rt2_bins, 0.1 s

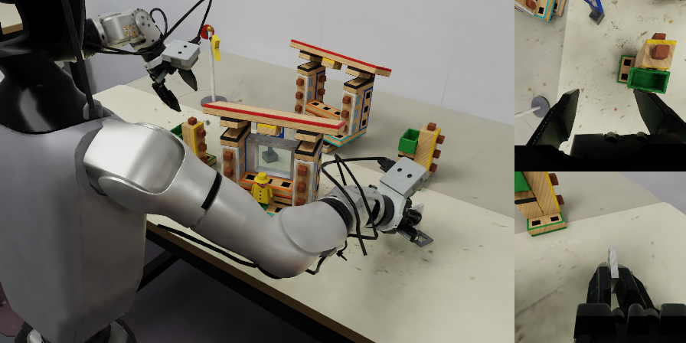R 407 -319 35, 81 -34 -49, -37 -93 3, 6. L 375 169 137, 33 -35 -88, -94 -20 -27, 64. Camera -253 -467 541, 67 49 -55, 59 -81 0

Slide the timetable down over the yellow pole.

0 128 128 128 128 128 127 255 128 128 128 128 128 128 52
